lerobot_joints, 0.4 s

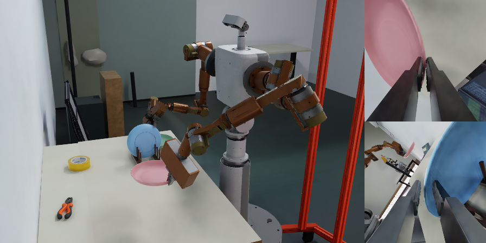R joints 89 -92 -67 -102 84 85 -25, 346 -225 183, 29 92 -26, 55 -38 -74, 15. L joints -22 8 48 -106 50 -38 -26, 479 461 231, 15 -47 -87, -26 83 -49, 3. Camera 854 1612 906, -32 -88 -34, -94 35 0
{"right_j1.pos": 89.3, "right_j2.pos": -92.4, "right_j3.pos": -66.6, "right_j4.pos": -102.4, "right_j5.pos": 84.0, "right_j6.pos": 85.2, "right_j7.pos": -25.0, "right_grip.pos": 18, "left_j1.pos": -21.9, "left_j2.pos": 8.3, "left_j3.pos": 48.1, "left_j4.pos": -106.0, "left_j5.pos": 50.5, "left_j6.pos": -38.2, "left_j7.pos": -26.1, "left_grip.pos": 4}

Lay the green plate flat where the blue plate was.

{"right_j1.pos": 87.5, "right_j2.pos": -90.3, "right_j3.pos": -64.5, "right_j4.pos": -103.7, "right_j5.pos": 86.0, "right_j6.pos": 86.9, "right_j7.pos": -23.6, "right_grip.pos": 31, "left_j1.pos": -22.1, "left_j2.pos": 8.8, "left_j3.pos": 48.1, "left_j4.pos": -105.7, "left_j5.pos": 50.3, "left_j6.pos": -38.6, "left_j7.pos": -26.4, "left_grip.pos": 0}
